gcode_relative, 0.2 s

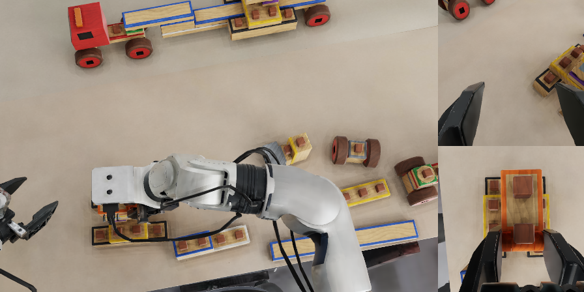R 259 133 119, 2 48 -87, 100 -1 1, 31. L 287 282 120, 65 -56 -51, -65 -76 0, 62. Camera 70 17 929, 31 -3 -95, -10 -100 0

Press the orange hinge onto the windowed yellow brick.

T1 G91 G1 X-0.6 Y-1.2 Z-3.1 A-0.5 B0.0 C0.1 S0.0
T2 G91 G1 X0.0 Y0.0 Z0.0 A0.0 B0.0 C0.0 S61.8
